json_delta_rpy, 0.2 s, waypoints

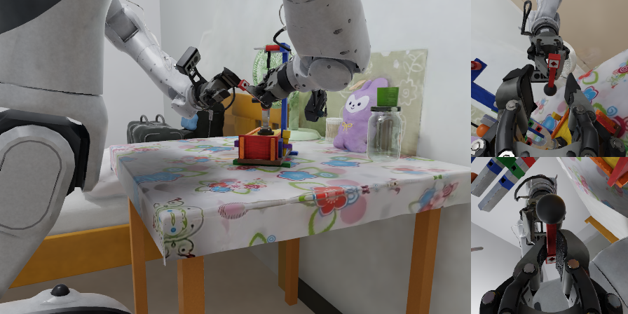R 382 -51 180, -13 95 -27, -59 -29 -75, 10. L 347 20 196, 10 -98 18, -67 -20 -71, 34. Camera -22 -813 207, 41 89 -20, 91 -42 0

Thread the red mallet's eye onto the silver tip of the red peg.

{"right": {"position": {"x": -5.2, "y": 7.9, "z": 5.0}, "rotation": {"roll": 4.1, "pitch": 4.6, "yaw": -1.9}, "grip": 0.00}, "left": {"position": {"x": 0.3, "y": -0.1, "z": 0.0}, "grip": 0.29}}
